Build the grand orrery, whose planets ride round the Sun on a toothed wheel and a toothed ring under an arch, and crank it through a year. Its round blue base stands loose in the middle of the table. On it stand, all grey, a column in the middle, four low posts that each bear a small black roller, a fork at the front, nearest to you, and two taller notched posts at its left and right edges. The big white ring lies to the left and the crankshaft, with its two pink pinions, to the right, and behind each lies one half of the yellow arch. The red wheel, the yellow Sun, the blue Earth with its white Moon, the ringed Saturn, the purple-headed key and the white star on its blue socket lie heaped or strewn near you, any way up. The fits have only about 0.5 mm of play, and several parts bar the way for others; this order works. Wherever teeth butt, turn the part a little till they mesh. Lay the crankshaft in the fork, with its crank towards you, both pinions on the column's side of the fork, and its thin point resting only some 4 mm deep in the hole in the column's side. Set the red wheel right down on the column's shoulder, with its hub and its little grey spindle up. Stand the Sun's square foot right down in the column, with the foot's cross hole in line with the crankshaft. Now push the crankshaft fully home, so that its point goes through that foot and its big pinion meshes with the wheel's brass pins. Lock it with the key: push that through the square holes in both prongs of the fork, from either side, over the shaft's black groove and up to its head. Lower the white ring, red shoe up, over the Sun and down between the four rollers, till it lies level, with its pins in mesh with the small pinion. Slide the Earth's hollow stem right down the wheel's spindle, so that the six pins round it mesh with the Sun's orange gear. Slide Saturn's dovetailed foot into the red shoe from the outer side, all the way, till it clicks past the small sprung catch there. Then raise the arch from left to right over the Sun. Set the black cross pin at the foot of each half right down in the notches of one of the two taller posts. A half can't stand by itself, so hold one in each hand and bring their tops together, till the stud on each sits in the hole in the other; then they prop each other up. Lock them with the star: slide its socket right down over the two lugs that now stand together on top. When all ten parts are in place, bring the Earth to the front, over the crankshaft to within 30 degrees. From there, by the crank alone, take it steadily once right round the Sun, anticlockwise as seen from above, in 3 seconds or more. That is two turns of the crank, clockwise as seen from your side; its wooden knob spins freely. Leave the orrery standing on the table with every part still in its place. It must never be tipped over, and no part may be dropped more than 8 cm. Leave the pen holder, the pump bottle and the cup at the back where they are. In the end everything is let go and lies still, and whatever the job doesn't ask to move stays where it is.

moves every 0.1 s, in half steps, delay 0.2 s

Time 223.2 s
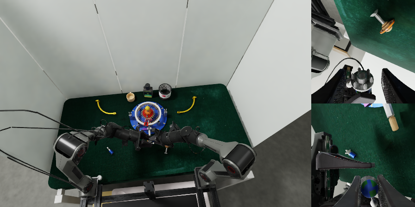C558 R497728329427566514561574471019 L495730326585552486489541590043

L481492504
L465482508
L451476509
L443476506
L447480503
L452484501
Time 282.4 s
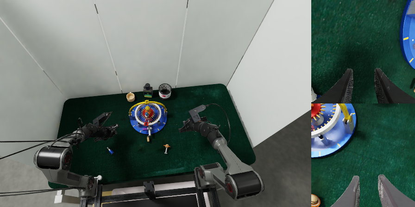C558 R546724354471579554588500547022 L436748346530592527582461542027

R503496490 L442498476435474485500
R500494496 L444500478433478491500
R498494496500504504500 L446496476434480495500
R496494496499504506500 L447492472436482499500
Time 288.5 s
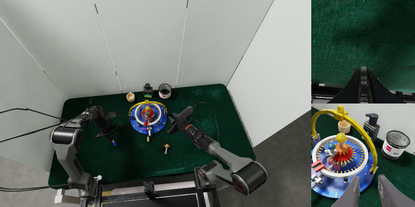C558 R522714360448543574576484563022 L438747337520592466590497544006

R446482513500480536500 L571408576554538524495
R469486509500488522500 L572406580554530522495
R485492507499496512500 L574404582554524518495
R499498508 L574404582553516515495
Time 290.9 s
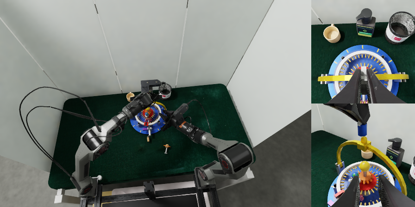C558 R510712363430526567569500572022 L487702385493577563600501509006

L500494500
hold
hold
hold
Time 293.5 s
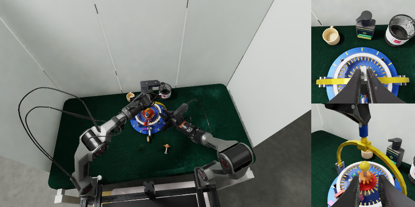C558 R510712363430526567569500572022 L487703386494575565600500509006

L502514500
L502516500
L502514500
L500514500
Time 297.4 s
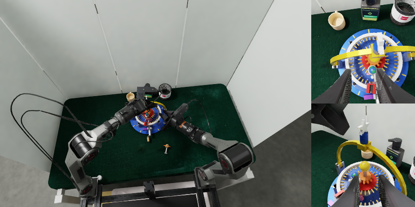C558 R510712363430526567569500572022 L479705373496582556600507498029

L392518437487544491500
L392518439497536486500
L393516443504528482500
L393516445514518481500
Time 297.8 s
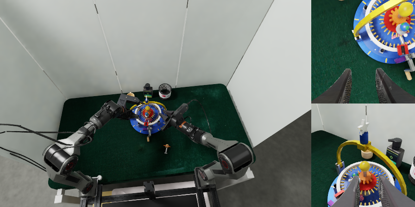C558 R510712363430526567569500572022 L457712360506591541596505473029

L391516449522510484500
R497512488506494483500 L392516453529500489500
R492522477509490467500 L394514457533492493500
R496532459517482448500 L415506469532490497500
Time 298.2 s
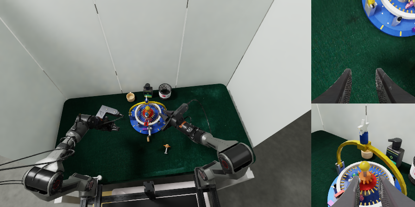C558 R510712363431527567569500572022 L437720347518590540594497465029

R498532445523476436500 L432500481532488501500
R502534442523472432505 L460488498524492502500
R504540438521470430505 L479482510518496502500
R506540440519466432505 L490476515514498501500
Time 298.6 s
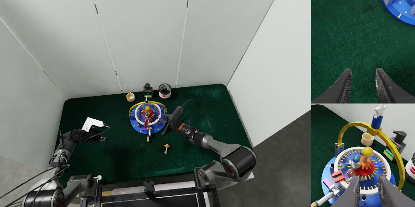C558 R510717358434541563559476577023 L424725339517585550595498470029

R506538442519462434500 L494476516512498501500
R504536446517460435500 L494478516512496501500
R504532446517456435500 L494478516510496501500
R503532448517454435500 L497482514508498501500
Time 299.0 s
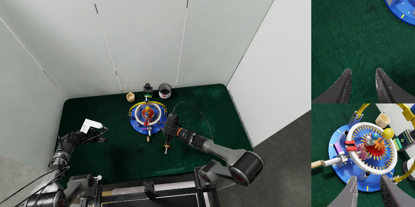C558 R511724348442559556529451582027 L423724339517583552595500470029

R505532448513452437500 L499486510
R505532450508452439506 L499488508
R503534448506452438506 L499492506
R505538450504450438505 L500496502
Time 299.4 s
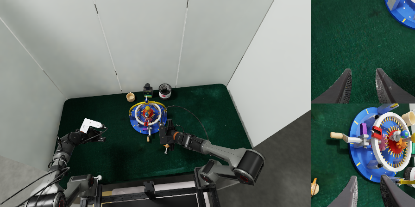C558 R512729340453574547488441580029 L422723340516582555596501471029

R507536452502450438500
R509536455502448438500
R507536454500448440500
R509536455498450439500
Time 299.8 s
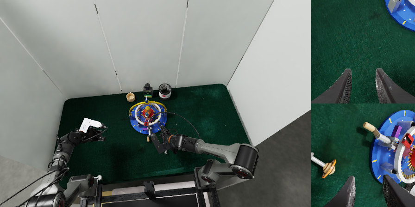C558 R512734333469587538448451570033 L422722340516581556596501471029

R508534457496450437500
R508532457494450437500
R510532457494450437500
R514530459492450439500
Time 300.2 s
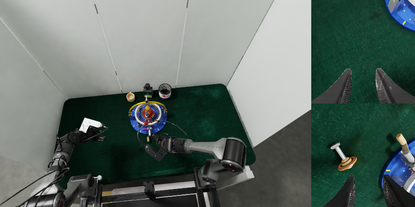C558 R511739327490594531418474551033 L422722340516581556596501471029

R518526462494452439500
R521538476496466457500
R521550490498482476500
R516538500499492490500
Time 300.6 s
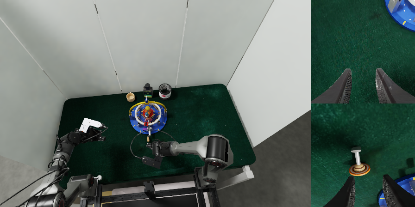C558 R512744321512595527404504528033 L422722340516581556596501471029

R512522501500496496500
R508510501
R510506501
R512506501
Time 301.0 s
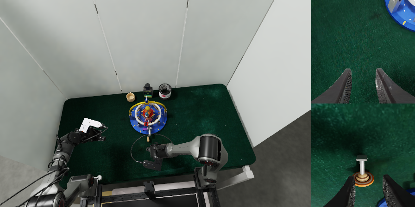C558 R512749320516595527403509523033 L422722340516581556596501471029

R512506501
R510504501
R506502501
hold
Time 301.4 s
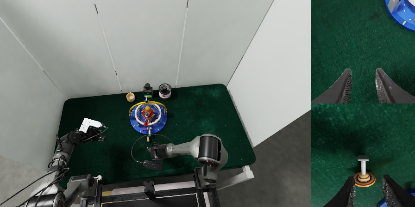C558 R513749320516595527403510522033 L422722340516581556596501471029

hold
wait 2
R504520500499498508500
R510540503498496516500
R510548505498496518500
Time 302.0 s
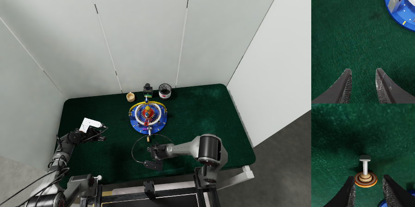C558 R514750320517595528403511522033 L422722340516581556596501471029

R503546506500498518500
R497538508501498512500
R499534508501500506500
R499530508
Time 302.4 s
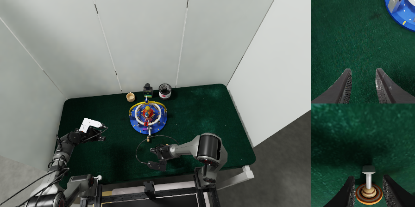C558 R516757321509596527402503521033 L422722340516581556596501471029

R499530508
R499520506
R500510502
hold
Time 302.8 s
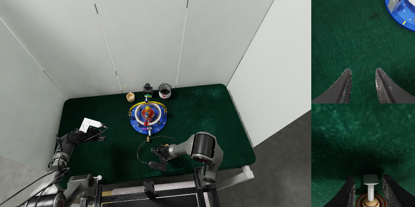C558 R517763322508596528402502521033 L422722340516581556596501471029

hold
R500500500500500500475
R500500500500500500475
R500500500500500500487
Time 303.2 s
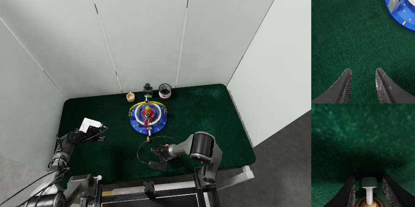C558 R516763322507596528402501521028 L422722340516581556596501471029

R500500500500500500492
R500500500500500500492
R500500500500500500492
hold
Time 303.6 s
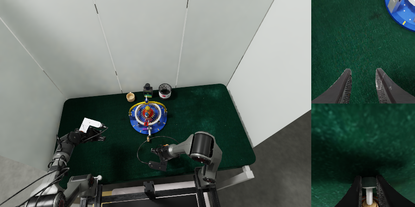C558 R516763322507596528402501521017 L422722340516581556596501471029

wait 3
R498476500 L532502501491506489505
R496454498 L564504501482512476505
R486440503504488502490 L607508499470520463511
R475438507510478505490 L633512496459526454509
R454444513519456512490 L644512493453528451512
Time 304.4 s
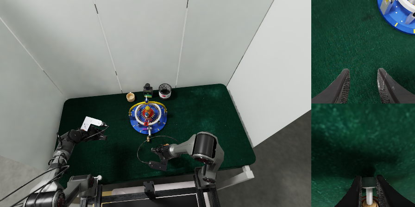C558 R517760322507596528402501520017 L428722341524582551595493468036

R440448516526442517490 L646510491449526451509
R426448520532432519490 L646508489447526452512
R420450520532428519490 L646506487444526454508
R413448521530430519490 L640506486446526456500
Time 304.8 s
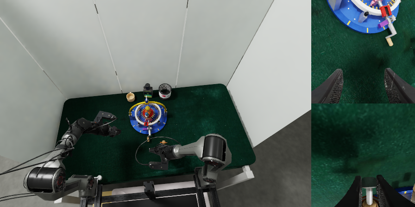C558 R511752325495593537400496499017 L450723342551582526583460462052

R411448523530432519490 L634506486448526458500
R424452518526442517490 L606518485465518472500
R436456516521454514490 L580528484479510486500
R461468510513472509490 L544522486490504495500
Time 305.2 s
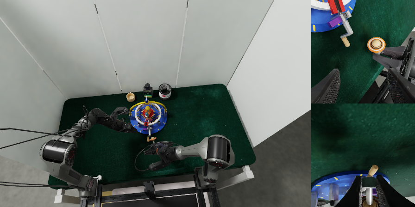C558 R497745329468583545411490455017 L475725341572569494564430469057

R475478506505488507490 L521514492
R485480505503496506490 L508510497
R488482503501498506490 L504510496
R488482503501500506490 L504510496
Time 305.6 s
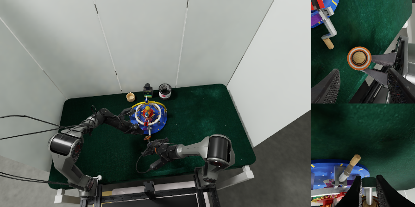C558 R493744329461581544417491445017 L480727340574567490562427472057

R488482503503498506490 L503510494
R490484503 L503508494
R492490501 L500504496
R494494499 L500504496
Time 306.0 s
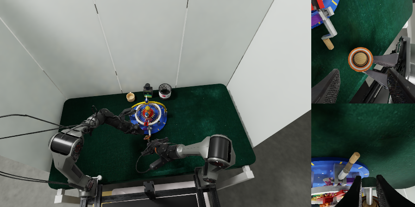C558 R493743330460580545418490444017 L480728340574567490562427471057

R496498500 L500504498
L500502498
hold
hold
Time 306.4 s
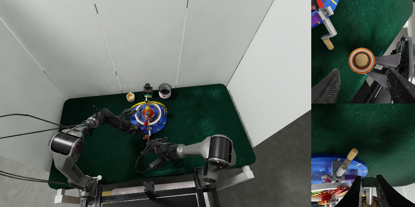C558 R492742330459579545418489444017 L480728339574567490562427471057

hold
L513514495506496497500
L525526491511492495500
L531532491513490495500
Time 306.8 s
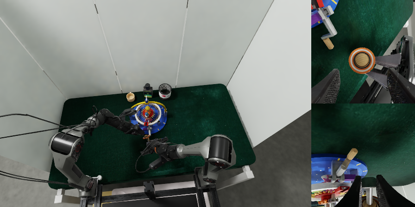C558 R492742330459579545418489444017 L481728339574567490562427471057

L530528497511492495500
L528522503506494497500
L526518503
L524518502
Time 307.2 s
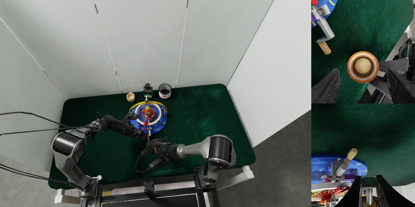C558 R492742330459579545418489444017 L485734337576565497562427470057

L522518500
L514512501
L508504503
hold
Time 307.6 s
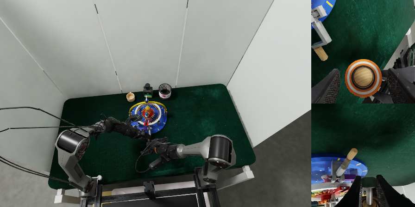C558 R492742330459579545418489444017 L489737337576565498562427471057

hold
hold
hold
L502498502502502498474
L502498502502502498474
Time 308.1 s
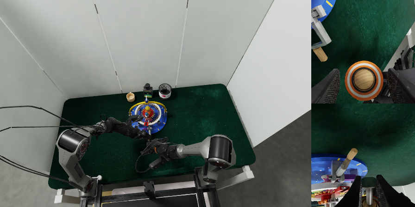C558 R492742330459579545418489444017 L489737337576565498562427471057

L502498502502500500487
L500498502502500500491
L500498502500500500491
L500498500500500500490
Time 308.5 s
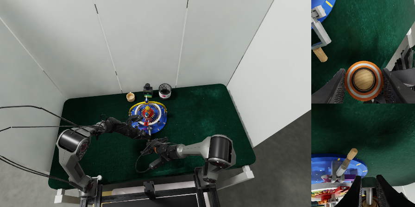C558 R492742330459579545418489444017 L490738337576565498562427470042

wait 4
R500500500500500500520
R500500500500500500520
R500500500500500500514
hold
hold
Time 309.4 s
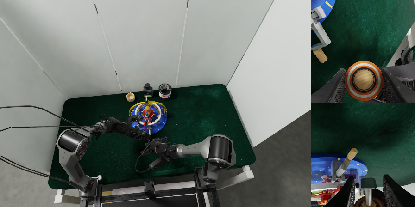C558 R492742330459579545418489444034 L490737337576565498562427470042

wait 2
R509484489
R516470480
R523458472
R533458471
R537462476
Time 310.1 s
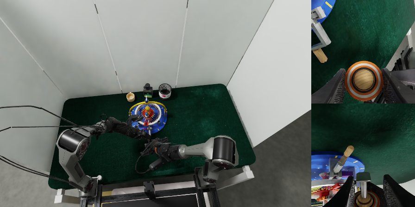C558 R492738328457578544419487443034 L490737337576565498562427470042

R534468477499502494500
R528484487499502494500
R519494494
R510500499
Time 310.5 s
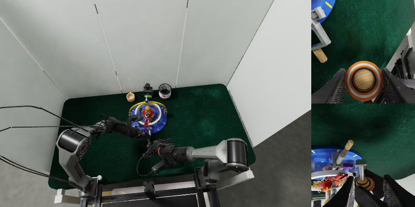C558 R495731324457579544418487444034 L490737337576565498562427470042

R508500499
R506500499
R506500499
R506500501
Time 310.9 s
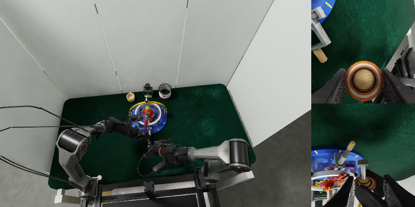C558 R496731323458579544418487444034 L490737337576565498562427470042

R504500500
hold
hold
hold
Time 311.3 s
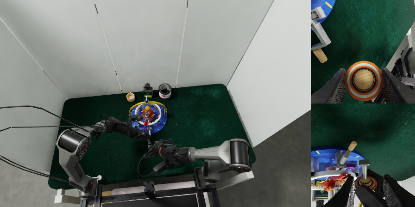C558 R497731323458579545418488445034 L490737337576565498562427470042

hold
R517510530496516502500
R532520558491534505500
R555534586485554511500
R570546598480566514500
R581552597480568516500
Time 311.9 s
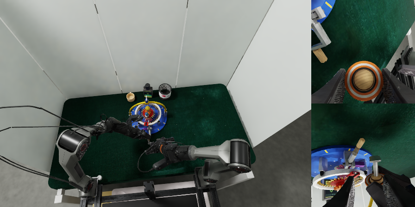C558 R500731329463580548412486455034 L490737337576565498562427470042

R587552589480570516500
R595552578480570518500
R599554571478570520500
R599552556478570520500 L498498504495502514490
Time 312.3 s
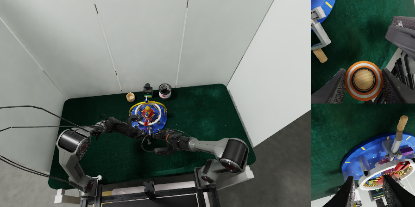C558 R514738346476582553403475495034 L490737337576565498562427470042

R598550544480570522500 L495498508487504525490
R574542526479566528500 L494494519488500539490
R551534513480562534500 L493494525491496547490
R520524502481548550500 L491494527496490554490
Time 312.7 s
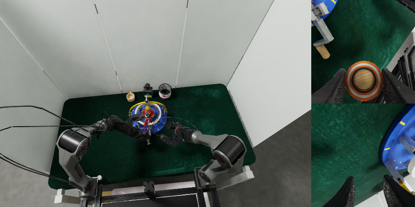C558 R531744356488585552413466536034 L489737338570571494567432472042

R502518496484540563500 L489494527502484557490
R481512490483532571500 L489492527510476557490
R467502491482528573500 L489492529516472556490
R453496485476528574500 L489490531527466551490
